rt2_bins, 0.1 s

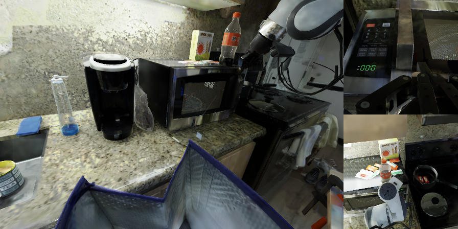R 597 -125 272, 48 -12 -87, 22 97 -1, 0. Camera 338 583 365, 61 -66 -43, -71 -70 7

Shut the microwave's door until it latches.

0 131 127 128 128 128 128 255
